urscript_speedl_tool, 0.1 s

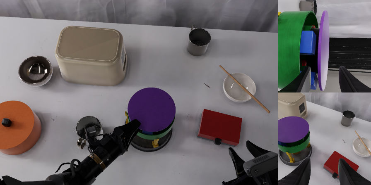R 230 646 167, -27 52 81, 93 -7 36, 36. L -14 801 276, 68 14 72, 10 -99 9, 36. Camera 981, 0 90 44, 100 0 0

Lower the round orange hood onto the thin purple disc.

speedl(in_tool([0.000, 0.000, 0.000, 0.00, 0.00, 0.00]), a=5) # right
rq_move(160) # right
speedl(in_tool([0.064, -0.019, -0.081, 0.16, 0.21, 0.48]), a=5) # left
rq_move(162) # left
